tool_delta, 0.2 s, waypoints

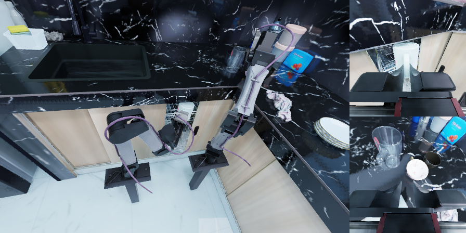R 427 319 701, 36 36 86, 93 -18 -32, 34. L 112 570 556, 32 -23 92, 95 3 -32, 13. Camera 416, 8 72 69, 99 -11 0

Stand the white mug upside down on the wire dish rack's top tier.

R500500500500500500501 L504501513501502497487
